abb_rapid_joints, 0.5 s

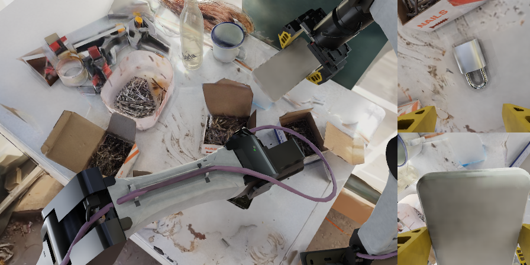R joints 5 110 115 -84 -18 61, 386 -222 231, 14 33 -94, -79 -53 -30, 75. L joints -70 121 99 -69 -18 -37, 189 -49 91, 29 12 -95, -50 -83 -26, 55. Camera -27 22 807, 42 -4 -90, -10 -100 0
T_ROB_R: MoveAbsJ [5.1,110.5,115.0,-84.5,-18.1,61.4], vmax, fine, tool0;
T_ROB_R: g_MoveTo 74.6;
T_ROB_L: MoveAbsJ [-69.8,120.8,99.1,-69.1,-18.5,-37.2], vmax, fine, tool0;
T_ROB_L: g_MoveTo 55.4;

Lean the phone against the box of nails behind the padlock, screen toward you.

T_ROB_R: MoveAbsJ [7.3,102.6,112.6,-85.4,-24.7,68.0], vmax, fine, tool0;
T_ROB_R: g_MoveTo 34.2;
T_ROB_L: MoveAbsJ [-81.4,115.5,102.9,-84.7,-40.3,-17.5], vmax, fine, tool0;
T_ROB_L: g_MoveTo 55.6;
